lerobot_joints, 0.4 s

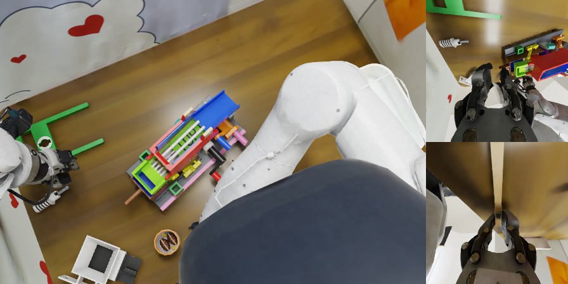R joints 7 -95 -48 -108 15 33 53, 160 -69 19, -7 -26 -96, 97 -24 0, 13. L joints -37 -43 52 -97 -57 23 -45, 418 243 201, 2 -24 -97, 12 -96 24, 16. Camera 179 25 1030, 20 -9 -98, -42 -91 0
{"right_j1.pos": 6.6, "right_j2.pos": -95.0, "right_j3.pos": -48.3, "right_j4.pos": -108.1, "right_j5.pos": 15.4, "right_j6.pos": 33.0, "right_j7.pos": 52.9, "right_grip.pos": 10, "left_j1.pos": -36.9, "left_j2.pos": -43.1, "left_j3.pos": 52.3, "left_j4.pos": -96.8, "left_j5.pos": -56.8, "left_j6.pos": 23.4, "left_j7.pos": -44.7, "left_grip.pos": 13}

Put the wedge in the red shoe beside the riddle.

{"right_j1.pos": 13.0, "right_j2.pos": -88.4, "right_j3.pos": -42.3, "right_j4.pos": -113.1, "right_j5.pos": 21.6, "right_j6.pos": 36.9, "right_j7.pos": 55.9, "right_grip.pos": 0, "left_j1.pos": -36.9, "left_j2.pos": -43.1, "left_j3.pos": 52.3, "left_j4.pos": -96.8, "left_j5.pos": -56.8, "left_j6.pos": 23.4, "left_j7.pos": -44.7, "left_grip.pos": 13}
